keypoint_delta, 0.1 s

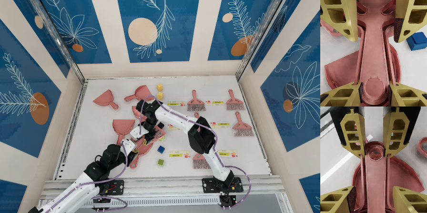R -111 874 352, -43 79 -44, -73 -1 68, 39. L -149 901 313, 56 56 61, 74 -1 -68, 23. Camera 974, -1 84 55, 100 1 0

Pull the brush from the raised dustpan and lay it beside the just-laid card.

R497501498503500498496499504 L500500500483500516517500484
